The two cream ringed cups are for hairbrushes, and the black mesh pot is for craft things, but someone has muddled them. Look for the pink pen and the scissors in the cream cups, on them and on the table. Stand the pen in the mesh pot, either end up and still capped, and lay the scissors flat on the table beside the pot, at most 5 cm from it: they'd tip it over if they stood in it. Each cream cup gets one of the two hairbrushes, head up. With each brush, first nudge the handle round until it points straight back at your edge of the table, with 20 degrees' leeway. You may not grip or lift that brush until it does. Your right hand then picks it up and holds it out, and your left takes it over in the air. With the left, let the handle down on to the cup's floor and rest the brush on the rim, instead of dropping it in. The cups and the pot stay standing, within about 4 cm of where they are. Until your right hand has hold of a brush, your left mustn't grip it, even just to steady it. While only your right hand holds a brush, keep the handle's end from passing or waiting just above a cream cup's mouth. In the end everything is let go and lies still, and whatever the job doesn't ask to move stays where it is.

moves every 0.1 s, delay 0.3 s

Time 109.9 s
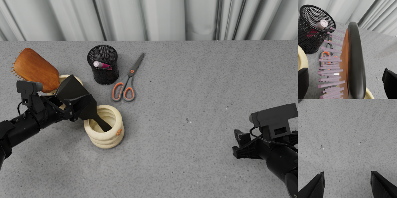C561 R557668323482571568597501525054 L453677350564535568573446459085

L484493473497503500500
L483490473497501501500
L479485472497499501500
L479479474498497500500
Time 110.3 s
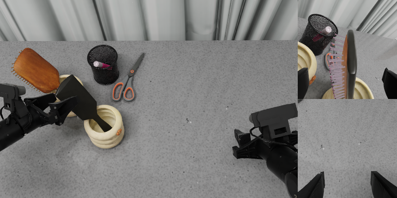C561 R557668323482571568597501525054 L444670343563534570575448458085

L482478478498496500500
L490487487498497499500
L495497495497498499500
L497504500497499498500
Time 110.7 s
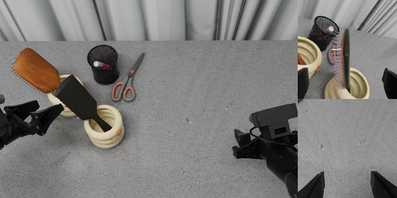C561 R557668323482571568597501525054 L438663335560535572577450461085

L497505503497499498500
L498505503497499498500
L498505503498499498500
L498505503
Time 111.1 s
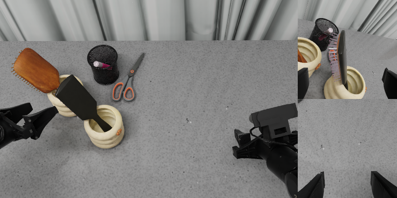C561 R557668323482571568597501525054 L437661333559535573578451461085

L498504503
L498504503
L498504503
L499503502
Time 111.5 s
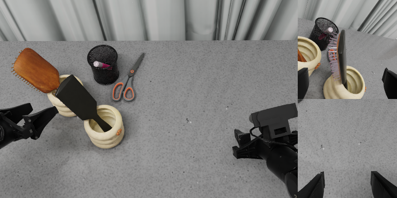C561 R557668323482571568597501525054 L437661333559536572578450462085

L499501501
hold
hold
hold
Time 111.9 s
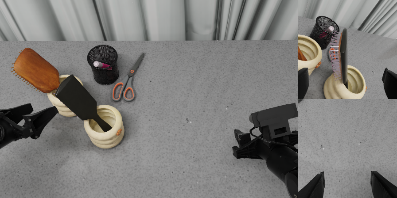C561 R557668323482571568597501525054 L437662333559536572577449462085

hold
hold
hold
hold
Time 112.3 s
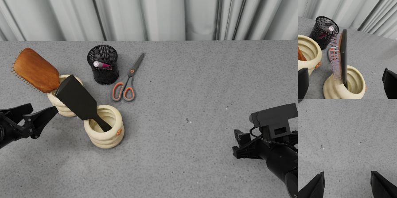C561 R557668323482571568597501525054 L437662333559536572577448462085

hold
hold
hold
hold
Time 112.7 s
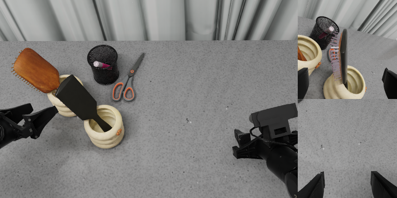C561 R557668323482571568597501525054 L437662333559536572577448462085

hold
hold
hold
